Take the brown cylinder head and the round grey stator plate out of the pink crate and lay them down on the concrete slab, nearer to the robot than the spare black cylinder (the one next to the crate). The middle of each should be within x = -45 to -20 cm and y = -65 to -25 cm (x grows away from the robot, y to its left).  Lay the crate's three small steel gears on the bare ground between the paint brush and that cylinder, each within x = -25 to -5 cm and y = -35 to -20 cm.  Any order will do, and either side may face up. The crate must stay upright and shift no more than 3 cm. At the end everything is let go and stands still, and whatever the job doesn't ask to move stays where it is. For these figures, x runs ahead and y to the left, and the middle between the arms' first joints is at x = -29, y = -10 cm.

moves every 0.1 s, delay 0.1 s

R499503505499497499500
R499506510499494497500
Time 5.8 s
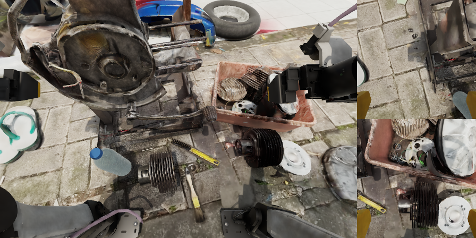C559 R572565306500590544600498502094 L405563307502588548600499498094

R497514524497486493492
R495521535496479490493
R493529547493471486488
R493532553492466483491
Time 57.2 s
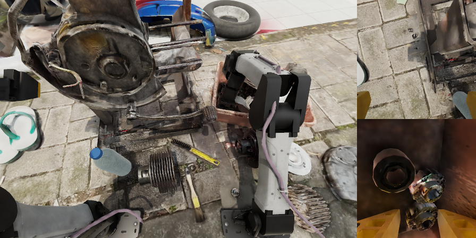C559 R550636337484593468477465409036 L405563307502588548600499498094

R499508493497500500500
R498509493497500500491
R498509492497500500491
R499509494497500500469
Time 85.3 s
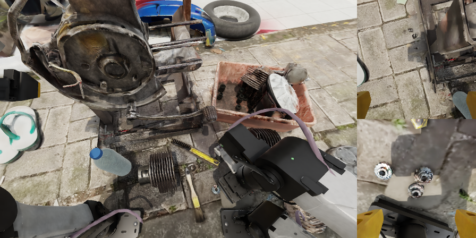C559 R547617264508600504586491551069 L405563307502588548600499498094

hold
hold
hold
hold
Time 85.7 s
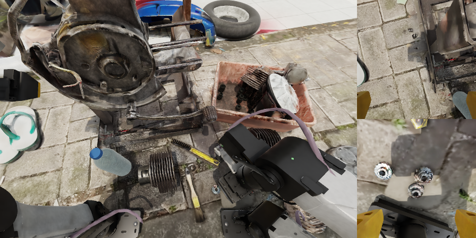C559 R547617264508600504586491551069 L405563307502588548600499498094

hold
hold
hold
hold
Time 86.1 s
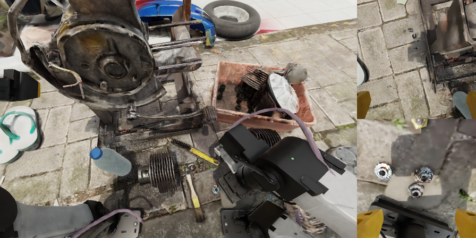C559 R547617264508600504586491551069 L405563307502588548600499498094

done
